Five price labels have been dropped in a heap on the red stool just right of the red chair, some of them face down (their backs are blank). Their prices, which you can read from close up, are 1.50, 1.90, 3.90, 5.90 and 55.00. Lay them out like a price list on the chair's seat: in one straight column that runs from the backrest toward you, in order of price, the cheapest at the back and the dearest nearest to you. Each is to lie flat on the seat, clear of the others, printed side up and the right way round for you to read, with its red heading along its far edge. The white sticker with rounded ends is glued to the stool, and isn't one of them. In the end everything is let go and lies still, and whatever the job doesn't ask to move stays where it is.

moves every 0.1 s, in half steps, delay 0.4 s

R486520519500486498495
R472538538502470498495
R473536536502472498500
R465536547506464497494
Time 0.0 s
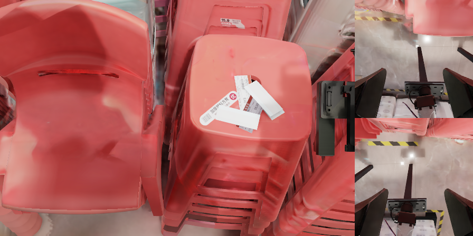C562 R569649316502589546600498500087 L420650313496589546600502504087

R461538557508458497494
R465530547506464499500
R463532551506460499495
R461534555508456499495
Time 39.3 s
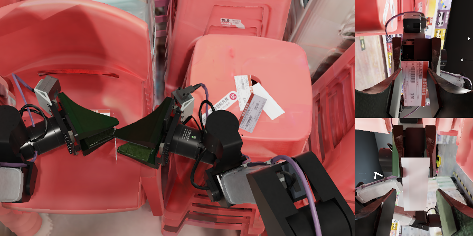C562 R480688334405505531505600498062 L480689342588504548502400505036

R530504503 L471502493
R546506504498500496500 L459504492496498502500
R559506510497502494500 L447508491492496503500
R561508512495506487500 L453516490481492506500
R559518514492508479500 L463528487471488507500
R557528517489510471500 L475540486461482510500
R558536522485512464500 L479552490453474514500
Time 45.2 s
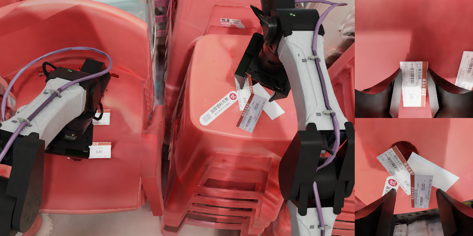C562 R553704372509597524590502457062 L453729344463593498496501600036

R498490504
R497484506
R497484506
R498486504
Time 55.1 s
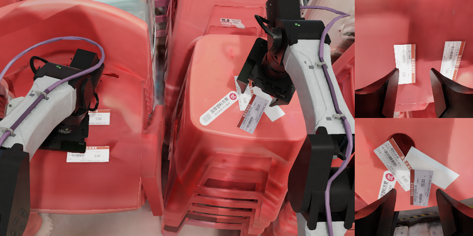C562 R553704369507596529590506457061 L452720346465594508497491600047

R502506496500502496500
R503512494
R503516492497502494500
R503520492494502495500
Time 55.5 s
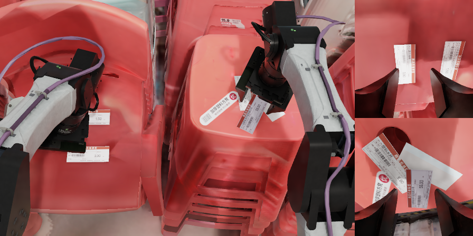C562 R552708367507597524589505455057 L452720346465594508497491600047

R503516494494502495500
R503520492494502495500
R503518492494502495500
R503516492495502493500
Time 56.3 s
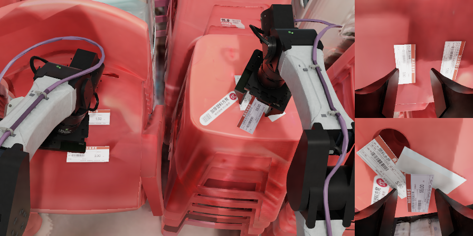C562 R552711367507597523589504455057 L452720346465594508497491600047

R501514492496500496489
R501514492496500496489
R501514494496500496489
R501512494496500498489
R499512494496500498489
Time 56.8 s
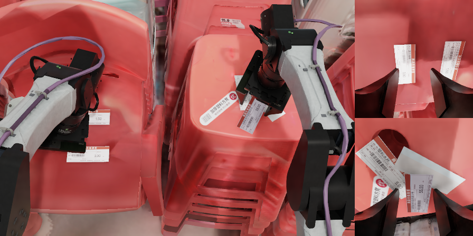C562 R553711367508597523589504454051 L452720346465594508497491600047

R501512494496500500489
R501512494496500500489
R501512494496500500494
R501512494496500500494
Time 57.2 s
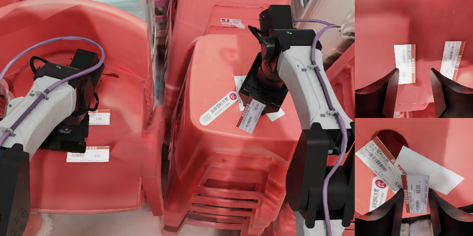C562 R553711367509597523589503454037 L452720346465594508497491600047

R501510494496500500494
R501510494496500500504
R501510494
R501510494
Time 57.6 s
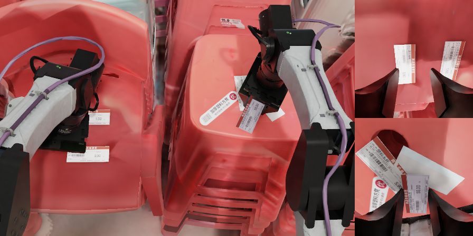C562 R552711367509597523589503454036 L452720346465594508497491600047

R501510494
R501510494
R501512494
R501512494
R500492496500500500500 L507476493506502499500
R500474498504500500500 L512450483514502495500
R494450495512502503500 L516430477523504492505
R487424493518504506500 L526404484535504489505
R467404483523510512500 L530398501543504486506
R450384479528516519500 L529412507544502484500
R453382488530514519500 L523440510533500487500
R442378497538518526500 L521452514533502487500
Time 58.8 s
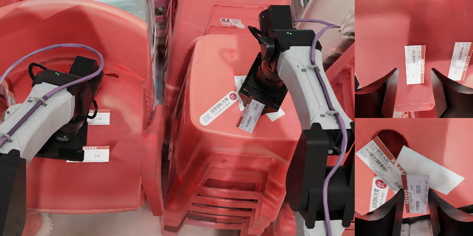C562 R552711366509597524589503454036 L452718341466594508498491600050

R430390497539522532500 L523454516538502485500
R440406496533520529500 L521454514534502485500
R427412503535522533500 L522446520540502484506
R421418509541526538500 L524448526544504482506
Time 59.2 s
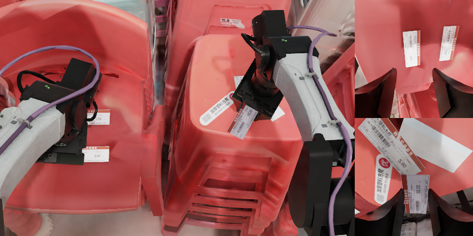C562 R548707361508597524586506449036 L455708339469593521499478598055

R411428506542530542500 L524452522546504480505
R402428513546530544500 L526450527548506480500
R401428527550532547500 L529446533550506479500
R402428533552534549500 L531444535552508479500
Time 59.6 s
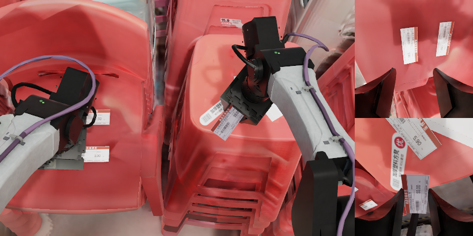C562 R538703357502595532578519441036 L455707338472591530499468595058

R402428533551536551500 L535442533552510477500
R402422537553536551500 L539438534552510477500
R404416539554538549500 L549430533554512477500
R406408541556538549500 L555424533554512477500
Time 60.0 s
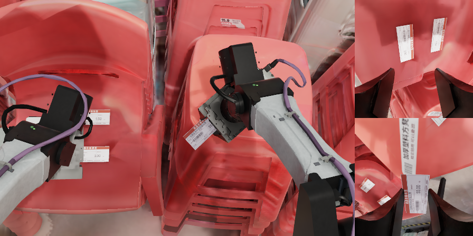C562 R525707352494591541566534433036 L456706337477587543498455590061

R408402542554538549500 L563420530552510479500
R414394540552536547500 L561418530550508479500
R428390541548534543500 L554422529546506480500
R442392541545530536500 L544426528542502482500
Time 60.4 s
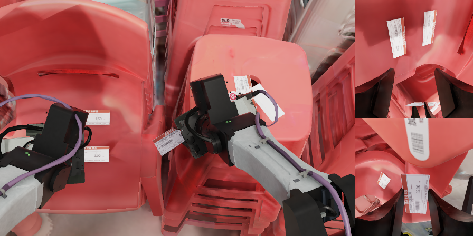C562 R510712349487584552548551429036 L458705337483581556497442582061

R456400536539526532500 L536428527538498483500
R465408533534522527500 L534428525536498483500
R471418529528518525500 L530432523532498485500
R475424528526514523500 L524436520530498485500
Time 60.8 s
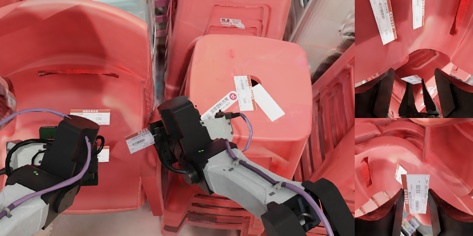C562 R497711349484575564531566431036 L466702337490573567499433574061

R478432524522512518500 L522436518529498487500
R480438520521510516500 L520438518527498486500
R478442520521510516500 L521438516527498486500
R478446520519510516500 L520438518527498486500
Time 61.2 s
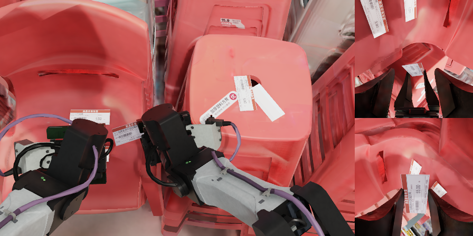C562 R491707350484568572519574435036 L470700338492569572498428569061

R484450519517508514500 L519440516525498486500
R490450519515506511500 L515442515523500486500
R494448522515506511500 L511444515523500486500
R496448522515504509500 L511446515521500488500
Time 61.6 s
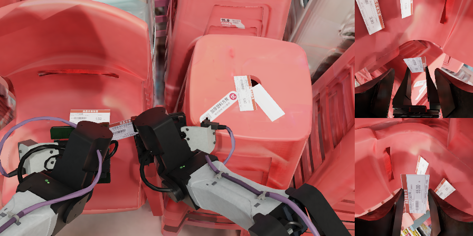C562 R488706350483564575514577437036 L472699339492567574498426567061

R496450520515504509500 L511444515521500488500
R494450520515504509500 L511444515521500488500
R497454516513502507500 L509450515519500488500
R497460514509502507500 L507466511513500491500
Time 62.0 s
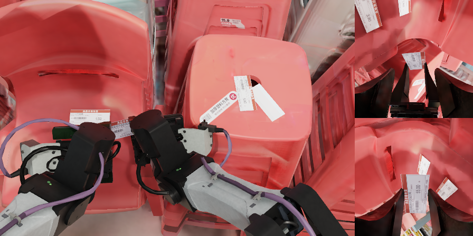C562 R487706350484563576512577438036 L473699339493566575497425566061

R497464510508500505500 L505486507507500495500
R497468508506500505500 L504496502
R497468506506500505500
R497470506506500505500
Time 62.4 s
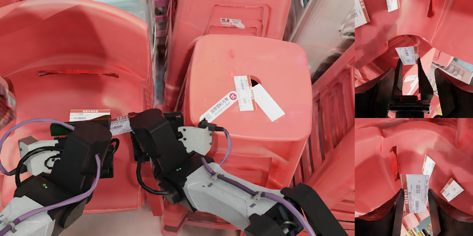C562 R487704351484561578510579440036 L473694340495561579495421561061

R497474506506500505500
R497484506
R498494504
hold
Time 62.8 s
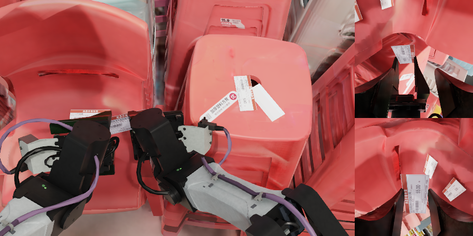C562 R487702351483559579509580441036 L474691341496559581492419558061

hold
hold
hold
hold
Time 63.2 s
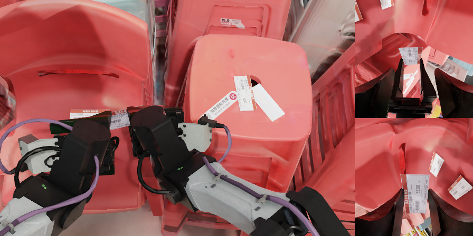C562 R486699352482557580508582443036 L474691341496559581492419558061

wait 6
L497516512496496500500
L496528524492494499500
L496530526492494499500
L499526534494496499500
L496510540
L496504544502496496500
L496502542504496496500
L498498540504498496500
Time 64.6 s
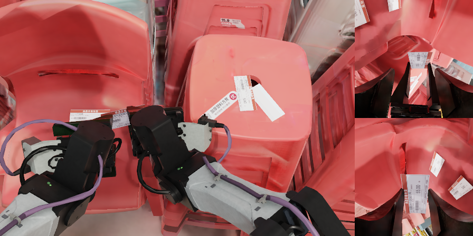C562 R486699352482557580508582443036 L474696341495562578493422562061

L500496540506498497500
L498494542506498497500
L498498540506498497500
L496496538504498496500
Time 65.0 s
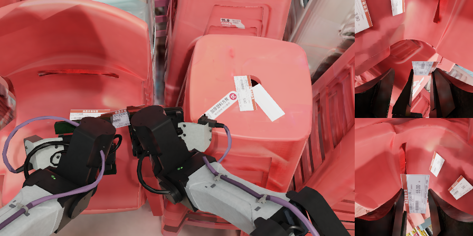C562 R486699352482557580508582443036 L474700344494564577492423563061

L495496534
L493494529
L495492528504498500494
L495492528504498500494
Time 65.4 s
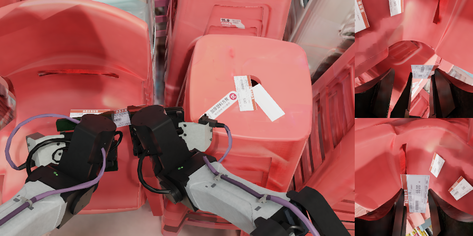C562 R487699352483557580507582443036 L474700346494563577491423563061

L494494526504498500489
R498504498 L494496520504498500489
R496504496 L493498515504498500489
R496504496 L493500507502500502489
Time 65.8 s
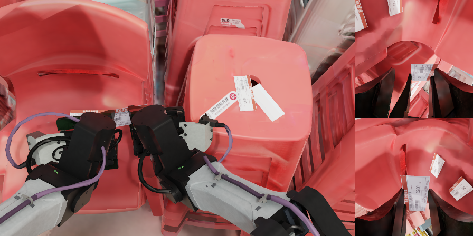C562 R487699353483557580507582443036 L474700347495563577491423563058

R496504496 L494500503500500502489
R496504496498498500504 L498500500500500502489
R498504496498498500504 L504498496500502502489
R498504498 L506500497500502502492
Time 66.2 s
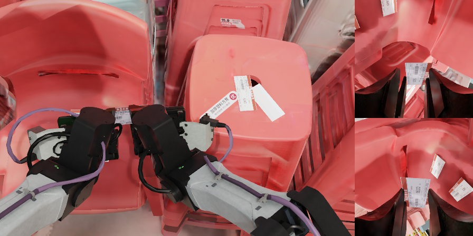C562 R487699353483557580507582443034 L474700350495562578489422561042

R500504498 L506500497
L506500497
L502500496
hold
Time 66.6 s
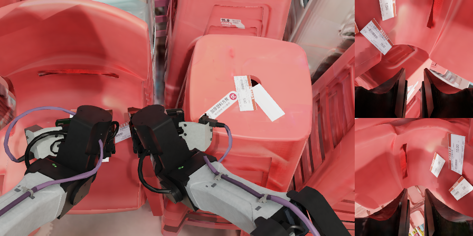C562 R487699353482557580507582443025 L473700350494562578489422561027

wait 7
R528492499499492490514 L494502495503512508500
R556480499500482482500 L489506493508524517500
R558476499502482482500 L489506493509524515500
R574466499504478478495 L487506491510530517508
R573472491503470472495 L486494495514536519508
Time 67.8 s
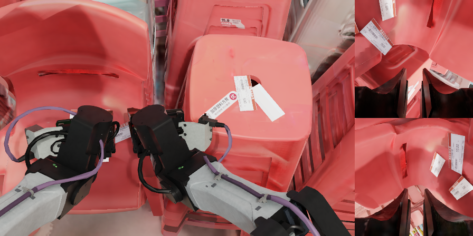C562 R486699352482557580508582443027 L473700350494562578491421561025

R576482487499462466500 L490492497518544522509
R580486487499460464500 L494490497520548524500
R572492487499458464508 L502486500522552524507
R561490488499456464508 L506484503522552524505
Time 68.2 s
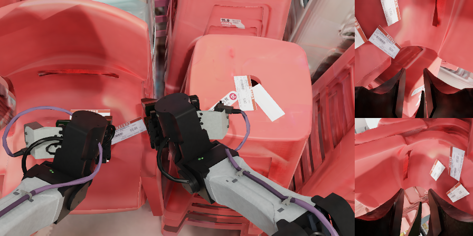C562 R495694355480557579517582445035 L472703349496560580506421560030

R553484491501456466510 L510484503524554524507
R549474497505454466506 L512488503522554526505
R546474498507454469508 L514496499519554528507
R547476496505456468505 L516500499519554528505
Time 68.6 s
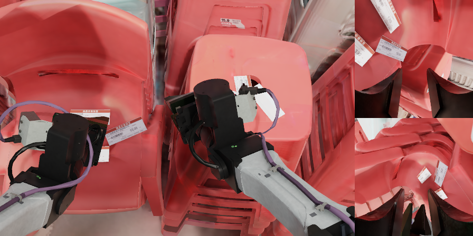C562 R507693355477562575537577448038 L469704349504556583529420553039

R545482496505456468508 L516504501517554528507
R542488498503456466505 L516506503517552528505
R542498498501456466508 L518502506517552528507
R542506498499456466505 L521490512519554528505
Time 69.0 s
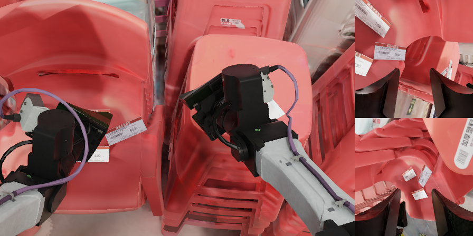C562 R516692356473565571557570457049 L470702350517550585550421536047

R544520498497458466506 L523482516522554526507
R545526496495458465500 L521486514522554526505
R545524496495458465500 L517496508517554528500
R544520498495458465500 L518504504513552529500
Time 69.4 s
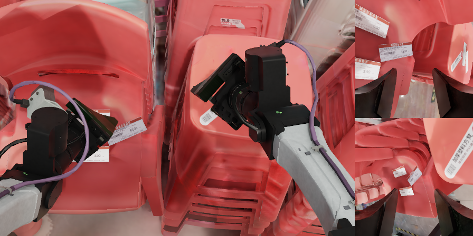C562 R521687358470566569571564470056 L472705349527550583566428522055

R546518498495458465500 L516506501511552529500
R547520496495458467500 L516508499511552529500
R549524497493458467500 L512512499509552529500
R551524497493458467500 L512516497509552529500
